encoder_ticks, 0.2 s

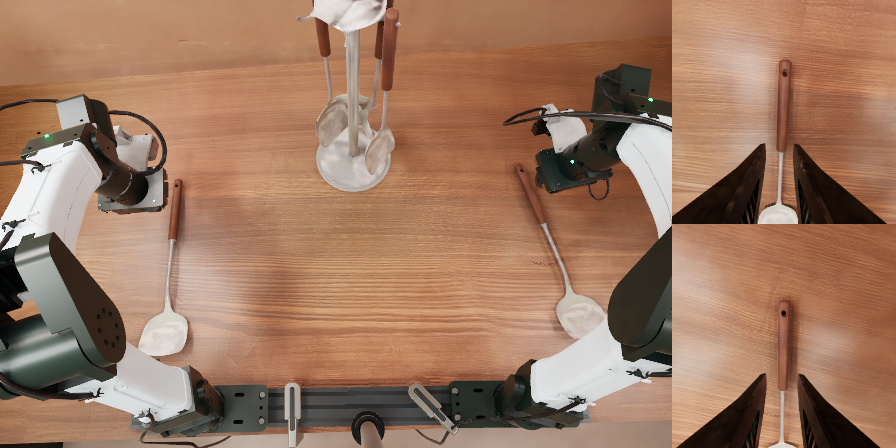R joints -15 107 79 -54 -3 -27, 365 -339 88, 16 4 -99, 21 -98 0, 29. L joints 18 105 73 -51 3 15, 343 351 94, 15 1 -99, 5 -100 -1, 26. Camera 50 10 786, 33 3 -94, -2 -100 -4
1880,3266,2952,1428,2014,1736,29,2250,3240,2878,1469,2083,2217,26

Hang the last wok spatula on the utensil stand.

1876,3273,2903,1490,2014,1737,38,2251,3274,2854,1530,2086,2221,38
